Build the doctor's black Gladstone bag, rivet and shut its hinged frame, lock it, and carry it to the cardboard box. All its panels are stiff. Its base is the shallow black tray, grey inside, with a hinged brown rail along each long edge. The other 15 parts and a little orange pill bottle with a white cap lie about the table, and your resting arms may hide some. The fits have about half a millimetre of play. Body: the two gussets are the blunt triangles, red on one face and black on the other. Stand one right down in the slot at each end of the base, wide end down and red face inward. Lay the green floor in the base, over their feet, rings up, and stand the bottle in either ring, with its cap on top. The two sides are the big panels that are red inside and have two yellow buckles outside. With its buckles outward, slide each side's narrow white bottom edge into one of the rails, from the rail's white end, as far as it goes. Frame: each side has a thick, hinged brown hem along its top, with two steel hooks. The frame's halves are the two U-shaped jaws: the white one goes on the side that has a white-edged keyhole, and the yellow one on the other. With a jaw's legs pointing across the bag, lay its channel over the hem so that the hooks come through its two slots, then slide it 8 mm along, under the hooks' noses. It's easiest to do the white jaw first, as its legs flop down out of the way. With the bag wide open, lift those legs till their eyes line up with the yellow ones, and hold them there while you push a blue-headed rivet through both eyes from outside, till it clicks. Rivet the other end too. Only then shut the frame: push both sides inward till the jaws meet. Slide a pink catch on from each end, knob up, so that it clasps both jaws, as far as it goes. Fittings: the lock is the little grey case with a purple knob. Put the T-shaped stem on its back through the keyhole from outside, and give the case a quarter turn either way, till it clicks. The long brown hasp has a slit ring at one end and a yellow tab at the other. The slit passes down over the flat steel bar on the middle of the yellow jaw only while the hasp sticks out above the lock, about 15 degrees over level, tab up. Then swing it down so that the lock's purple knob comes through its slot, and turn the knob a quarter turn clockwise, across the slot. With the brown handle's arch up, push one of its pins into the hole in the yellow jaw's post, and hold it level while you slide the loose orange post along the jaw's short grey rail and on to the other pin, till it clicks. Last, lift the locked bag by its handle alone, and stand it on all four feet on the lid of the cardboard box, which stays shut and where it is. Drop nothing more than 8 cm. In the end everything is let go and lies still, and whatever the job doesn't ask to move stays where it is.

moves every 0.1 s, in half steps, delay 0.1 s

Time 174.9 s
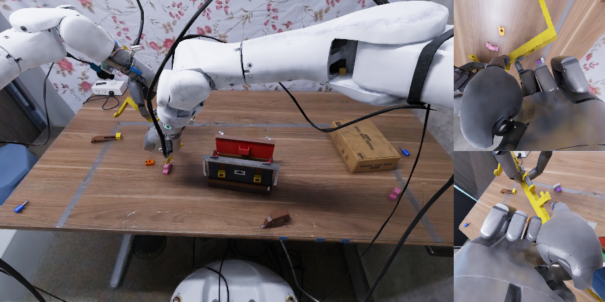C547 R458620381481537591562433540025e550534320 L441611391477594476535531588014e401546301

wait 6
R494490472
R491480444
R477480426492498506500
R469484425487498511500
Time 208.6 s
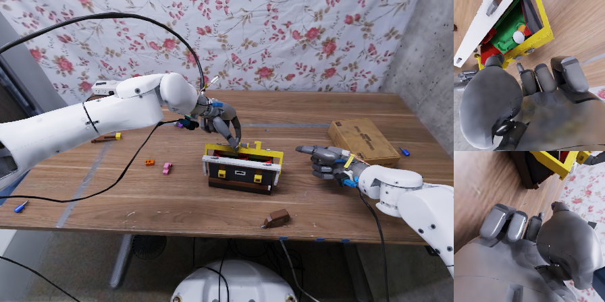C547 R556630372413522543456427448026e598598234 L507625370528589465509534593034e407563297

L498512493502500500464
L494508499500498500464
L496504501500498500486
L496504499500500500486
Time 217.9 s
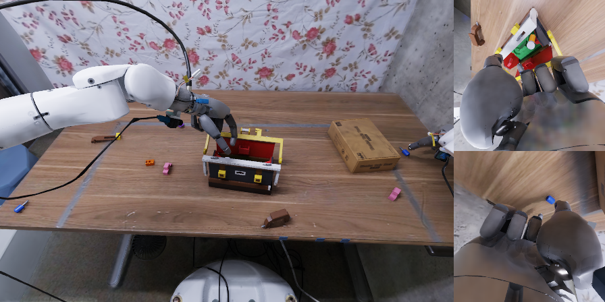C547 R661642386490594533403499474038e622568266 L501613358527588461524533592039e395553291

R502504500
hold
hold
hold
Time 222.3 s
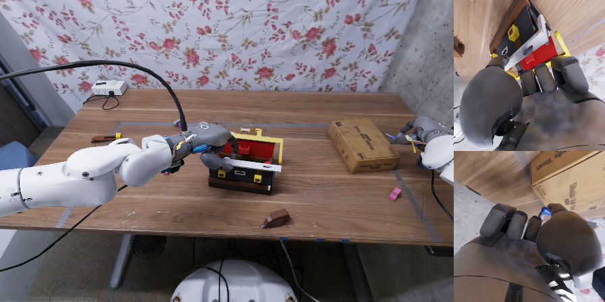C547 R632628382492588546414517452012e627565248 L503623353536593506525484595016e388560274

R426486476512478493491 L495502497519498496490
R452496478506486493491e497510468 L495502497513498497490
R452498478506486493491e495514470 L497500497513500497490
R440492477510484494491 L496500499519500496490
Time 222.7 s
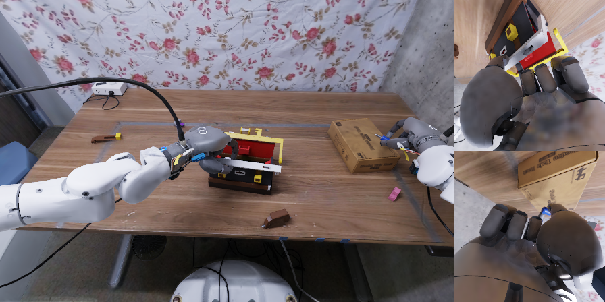C547 R621625378491585551421525444012e628565242 L503623352538591517525472593016e388562271

R424492474512480493491 L494502499521498497490e500520475
R449498480508486494491 L494502499513498497490
R449498480508486494491 L496502499513498497490
R440494477510482492491 L496500501519500496490
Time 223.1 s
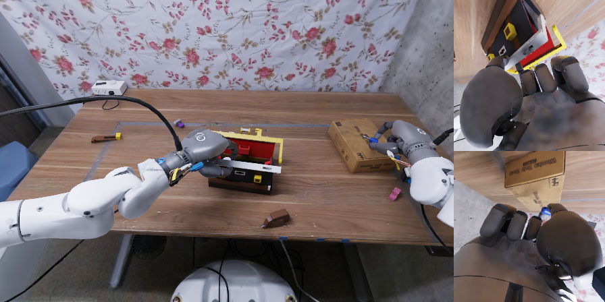C547 R610623375489582556428532438012e627565238 L503623352540587528524461589016e388564268

R422494473510478492491 L498502500521500497490
R449500480505486495491e494510480 L498502500513498497490
R447500481508486494491e493514480 L499502498513498497490
R439496479510484494491 L498500500519500496490
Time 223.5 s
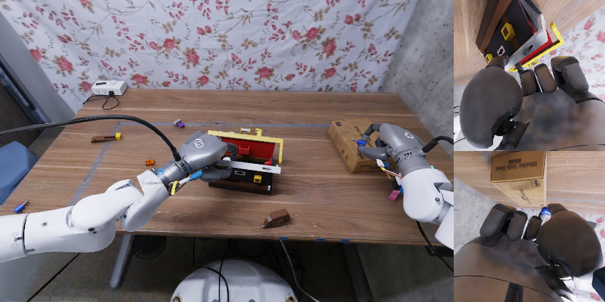C547 R598621371486579559438540432012e627565235 L503624351541583538523450584016e389567266

R424496474512480493491 L498500500522500495490
R449498482508486494491 L498502500515500497490
R447502481507486496491 L498502500515500497490
R437496479510482492491e494512490 L498500501519498496490
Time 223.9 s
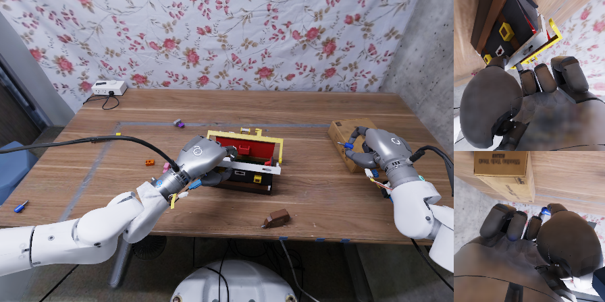C547 R586621367483576563448548429012e627566233 L503624351544576549522439576016e390570264

R424498475512478493491e492516490 L496502499519498496490
R449502482507486496491 L499502498513500497490
R451508482507488496491 L498500500515500497490
R440504484512484493491 L498500500519500496490
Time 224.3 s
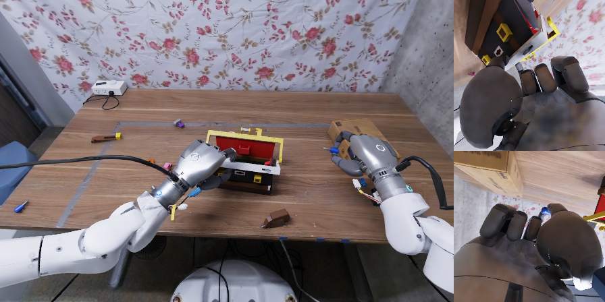C547 R576621363479573565458554427012e626568232 L502624351545570556520431569016e392573264

R425508480512480493491 L498502500522498495490
R450506486507486496491 L498502500513498497490
R455514489507488498491 L500500500
R455522491509488496491
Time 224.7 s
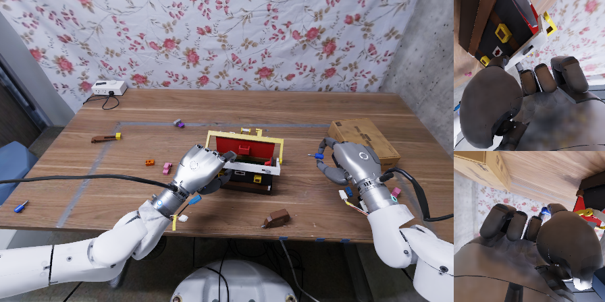C547 R564623359475569568470561426012e624571233 L502624350546562563518424562016e394577263

R453528489507488496491
R463520493507490496491 L498498501
R474510498507494498491 L498498501
R475504500
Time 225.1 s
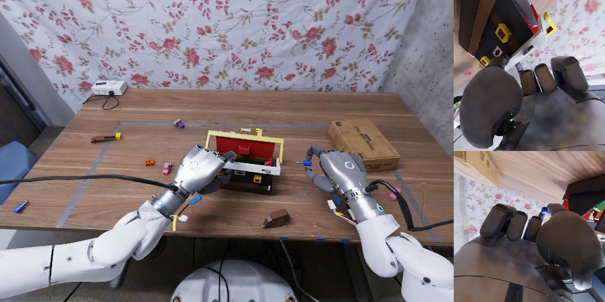C547 R557629357473568568476564427012e622575233 L502624350546562563518423562016e394577263

R475500502 Le502506490
R476498505502498500491 Le502506490
R481498504
R483498504
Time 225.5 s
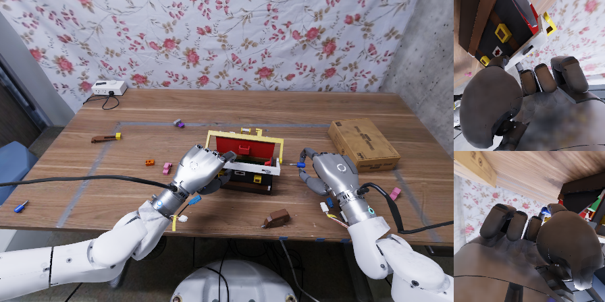C547 R552630357472567568477565427012e620578233 L502624350546562564518423562016e394577262

R483498504502498500491
R483498504
R487496503
R489496502
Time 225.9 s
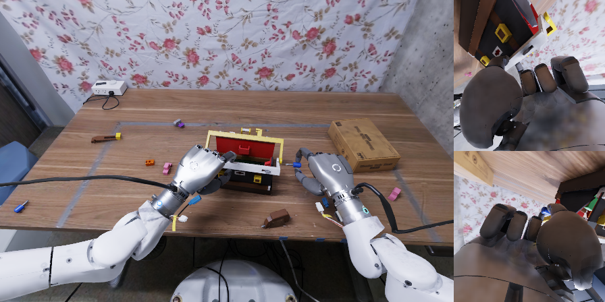C547 R550630357471567568478565427012e618580234 L502624350546562564518423562016e394577262

R495496503
R497496503
R498496501
R498496501
R498496501
R498496501
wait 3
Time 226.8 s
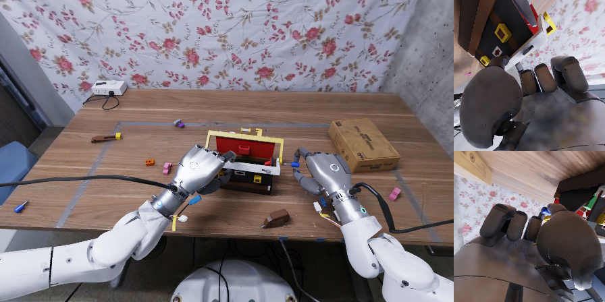C547 R549630357471567569478565427012e618580234 L502624350546562564518423562016e395578261

R499496504 L500500500509500498490
R496492509 L500500500515500497490
R496492507 L502502500511500498490
R497494503
hold
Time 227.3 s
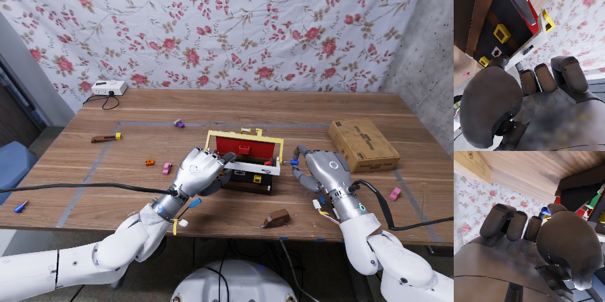C547 R549629358471567569478565428012e618581235 L502624351546557567518419556016e396580261

hold
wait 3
R498500501500500498491 L500500498502500499490
R498500501499502496491 L500500498506500499490
hold
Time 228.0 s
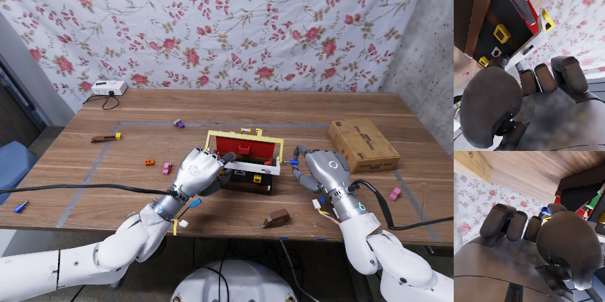C547 R549629359472567569478565428012e618581235 L502624351547556568517418555016e396580261

hold
hold
hold
hold
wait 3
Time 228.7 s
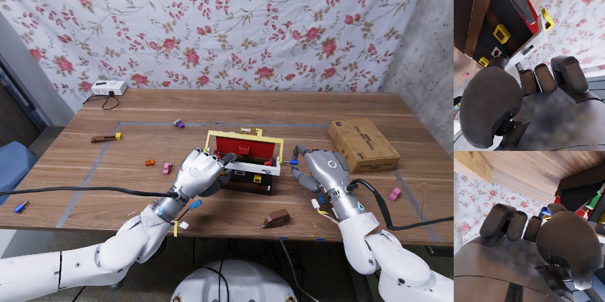C547 R548629359473567569478565427012e617581235 L502624350547555569517418554016e397580261

hold
R500502500
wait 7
R498500500501502502491
R496500499
R494502499
R496500501
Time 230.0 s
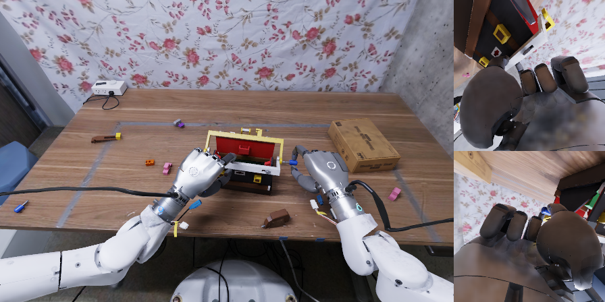C547 R548629359473567569477565428012e617582235 L502624350547555569517418554016e397581261

R495500503
R497500503
R496500501
R496502501
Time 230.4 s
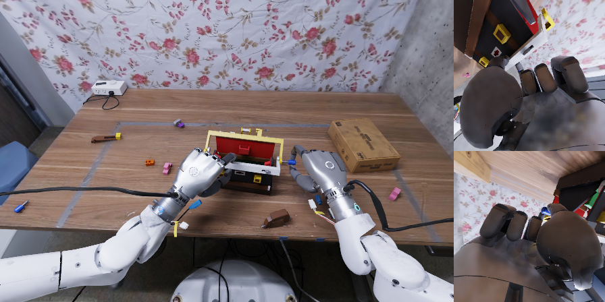C547 R547629359473567569477566428012e616583235 L502624350547555569517418554016e397581261

R496500501
R495498503
R495498503
R493496502
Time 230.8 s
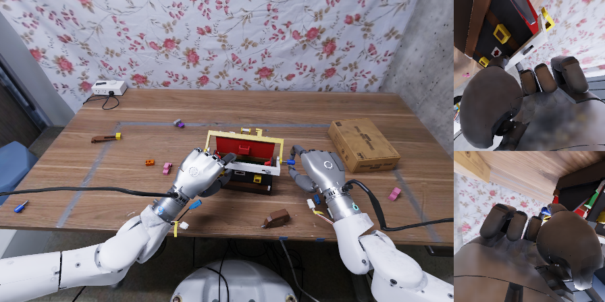C547 R546629359473567569477565428012e616583235 L502624350547555569517418554016e397581261

R495498503
R493496502
R493498502
R489498502
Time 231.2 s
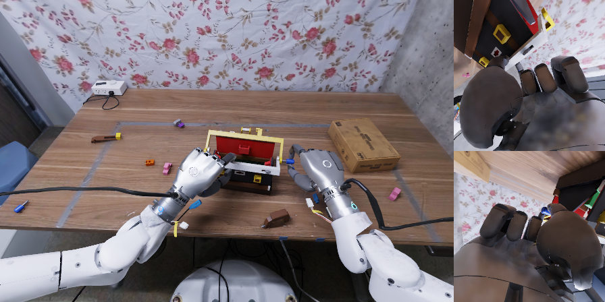C547 R546629360474567569477565428012e615584235 L502624351547555569517418554016e397581261

R487498501
R484498500
R500500500500500500491
R500500500
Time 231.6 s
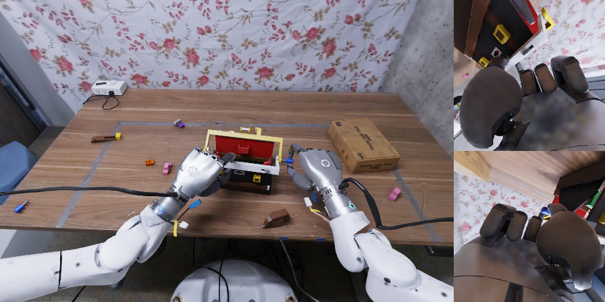C547 R545629360475567570477566428012e615584236 L502624351546555570517418554016e397580261

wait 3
L500498498494500501490
R500500498 L500498498487500501490
L500498498491500502490
L497498503
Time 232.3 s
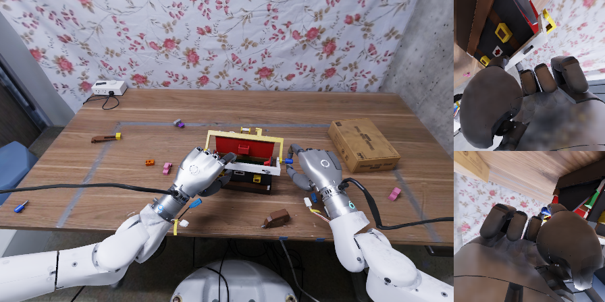C547 R545629360474567569477565428012e615584236 L503624350546558567517420558016e396579261

L497498503
L497498503
L497500503
L497500503
L497500503
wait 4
R498500500
R497500497
R495500497
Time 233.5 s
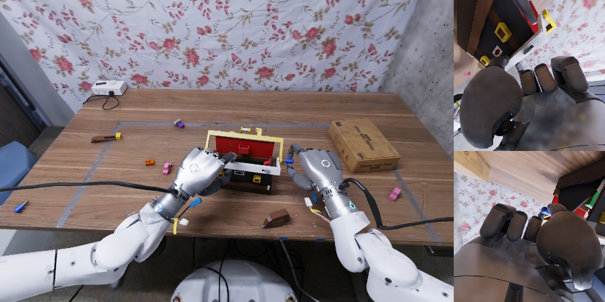C547 R545629360474567570477566428012e615584236 L503624350546559566518421558016e395579261

R494500499
R492500498
R492500498
R490502498
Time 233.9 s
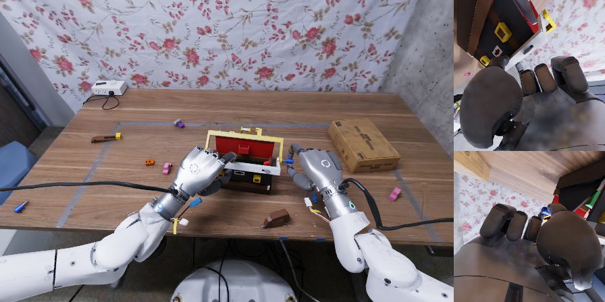C547 R545629360475567570477566428012e615584235 L502624350546559566518421558016e395579261

R490502498
R485502501
R483500502
R479500501
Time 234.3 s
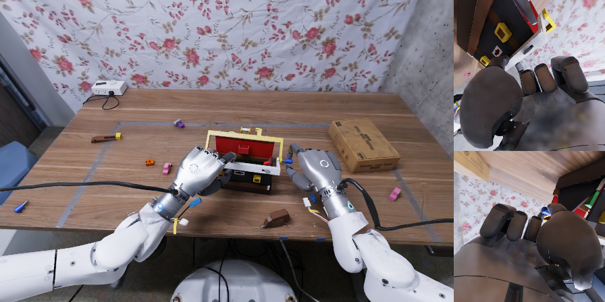C547 R544629360475567570477566428012e614585236 L502624350546559566518421558016e395579261

R479500501
R485500501
R490500500
R492500498
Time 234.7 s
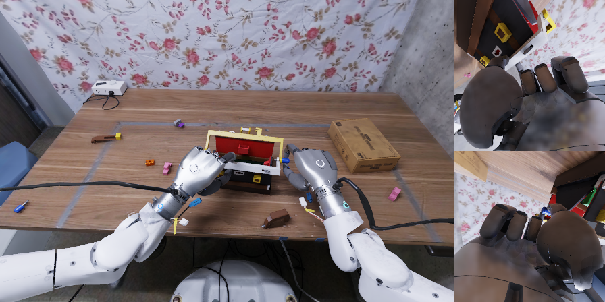C547 R542629361475567570477566428012e613586236 L502624350546559566518421558016e395579261

R494500499
R494500499
R494500499
R494500499
R494500499
R494500499
R492500500
R488500499
R490498500
R490498498
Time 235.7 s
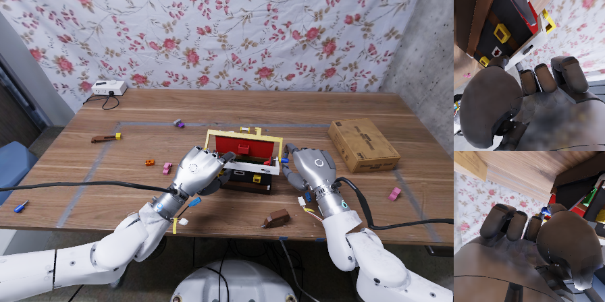C547 R542629361475567570477566428012e612587236 L502624351545559567518421558016e395579261

R492498498
R492498498
R492498498
R493498496
R493498496
R492498498
R492498498500498502524 L502500499500502500524
R493498496500498502524 L502500499500502500524
R493498496500498502517 L502500499498500500517
R506502501 L497498503
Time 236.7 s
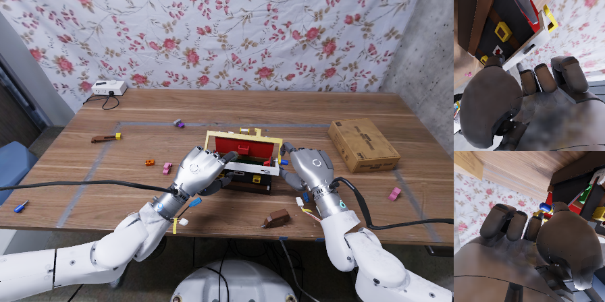C547 R540629360473567569477565428029e612587236 L503624350546559566519421558033e395579261

R506502501
R504502501
R504502501
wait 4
R509480480 L486484480
R516460459 L472468460
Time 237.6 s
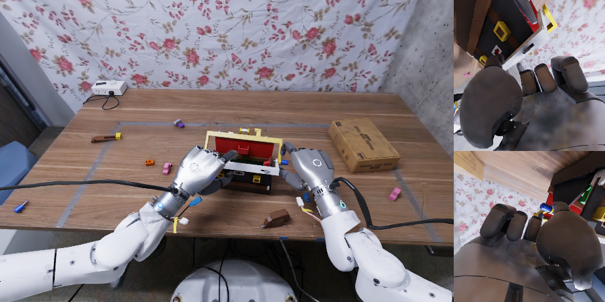C547 R540628360474567569477565428030e613586236 L502623350546559566518421559034e394578261

R514446458500490498500 L453470456499498498500
R512446468498480500500 L438480460497494497500
R512456482500480498500 L445492470494492499500
R507462496501478496500 L443504480493490496500
